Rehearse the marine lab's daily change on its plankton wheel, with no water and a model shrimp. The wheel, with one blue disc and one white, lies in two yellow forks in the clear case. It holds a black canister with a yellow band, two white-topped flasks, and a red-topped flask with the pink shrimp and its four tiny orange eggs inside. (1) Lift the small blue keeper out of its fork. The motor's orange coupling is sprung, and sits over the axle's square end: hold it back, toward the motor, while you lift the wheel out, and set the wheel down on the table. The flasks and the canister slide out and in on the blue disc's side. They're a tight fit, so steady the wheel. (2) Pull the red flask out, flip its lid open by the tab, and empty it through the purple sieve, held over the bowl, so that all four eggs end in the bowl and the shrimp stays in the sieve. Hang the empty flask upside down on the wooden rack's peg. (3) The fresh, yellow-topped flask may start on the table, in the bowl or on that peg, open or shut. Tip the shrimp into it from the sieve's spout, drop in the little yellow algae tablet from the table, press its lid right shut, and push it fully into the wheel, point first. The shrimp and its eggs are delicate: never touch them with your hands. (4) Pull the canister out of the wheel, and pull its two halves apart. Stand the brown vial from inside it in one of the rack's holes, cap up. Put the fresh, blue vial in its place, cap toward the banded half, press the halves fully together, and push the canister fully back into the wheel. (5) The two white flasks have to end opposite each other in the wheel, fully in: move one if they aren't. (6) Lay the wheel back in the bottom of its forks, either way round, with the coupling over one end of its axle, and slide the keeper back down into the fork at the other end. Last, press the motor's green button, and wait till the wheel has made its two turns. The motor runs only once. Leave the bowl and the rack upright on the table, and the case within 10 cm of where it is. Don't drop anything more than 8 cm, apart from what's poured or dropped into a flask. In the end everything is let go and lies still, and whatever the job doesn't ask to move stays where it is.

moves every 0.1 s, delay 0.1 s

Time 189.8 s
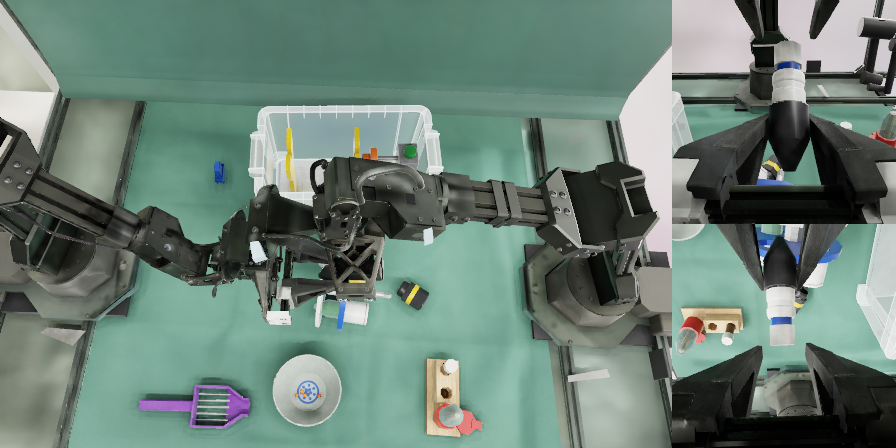C567 R515660310514599501504498600033 L507673309600497495495500400026

R534512500504512521507
R536530500505512522508
R536542501506513522500
R535553500506512521506
R535558501505511521500
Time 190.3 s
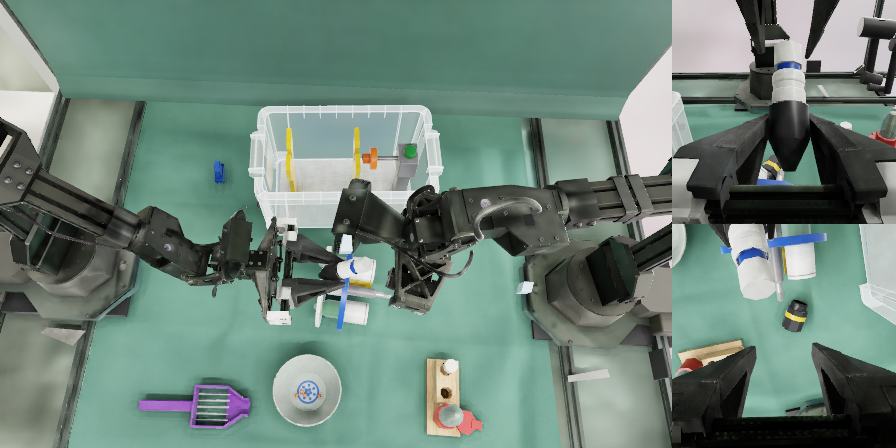C567 R532673310482598512529494596045 L507673309600497495495500400026

R534561501505511520505
R532561501505510519500
R529556501506508517505
R527551501506507515500
R524543501506506514500
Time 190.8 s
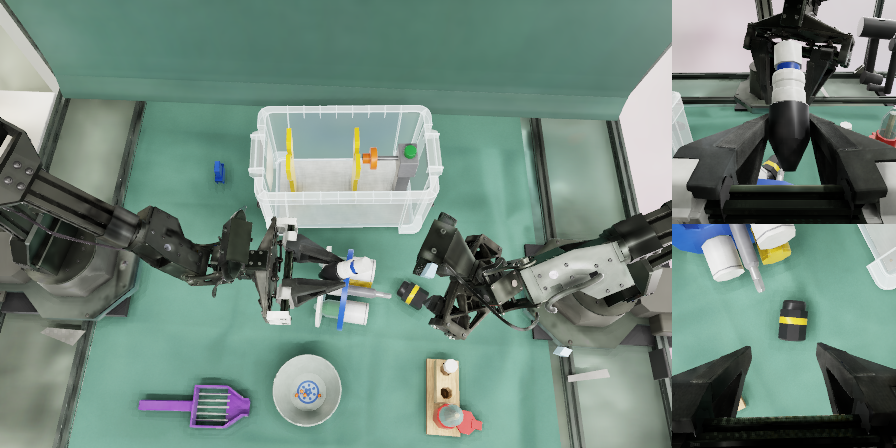C567 R546697310459588525549498587052 L507673309600498495495500400026

R522538501506505512500
R514533504505502509500
R507531505505501507500
R499526506504499503500
R495522506504498500500
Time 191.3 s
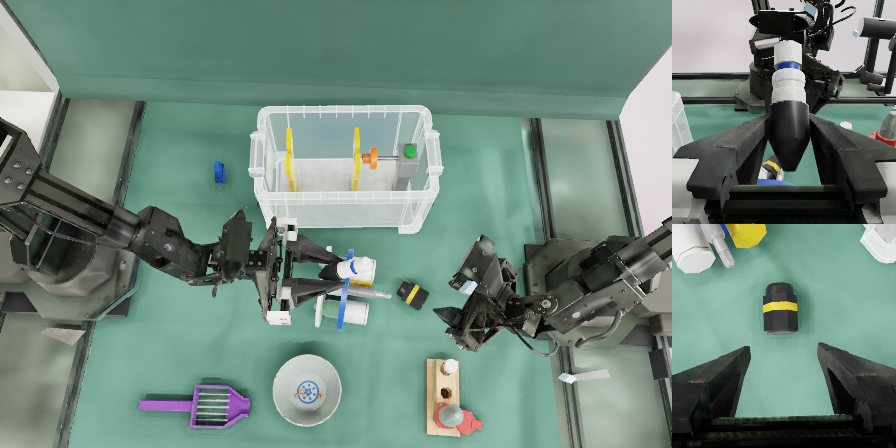C567 R551710311448579532556503583052 L507673309600498495495500400026

R496514504503498499500
R499510505
R501507504
R501506504
R502506504
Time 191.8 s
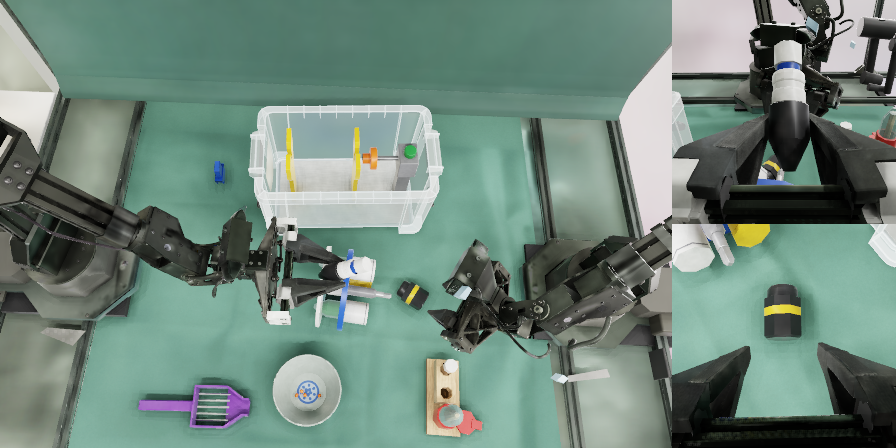C567 R549712311447579532554502584052 L507673309600498495495500400026

R502506503
R502504502
R500502501
hold
hold
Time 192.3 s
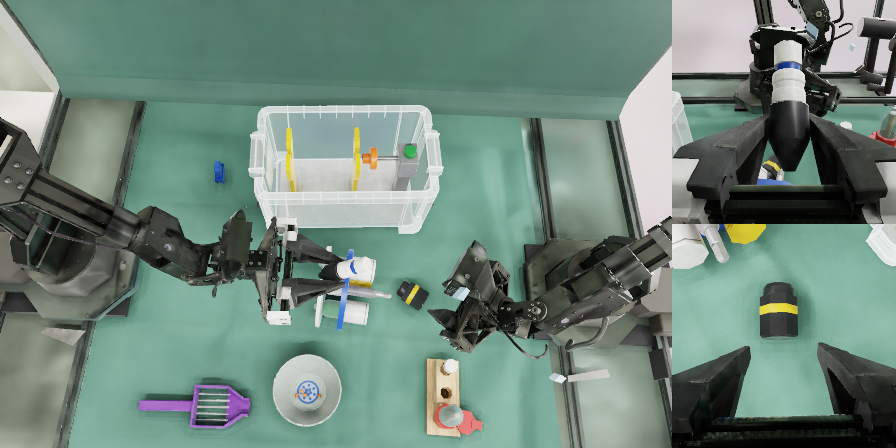C567 R550714311448579533554500584052 L507673309600498495495500400026

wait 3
R493507503499501499500
R486514504499502498500
R482519506
R480518505
R482516504
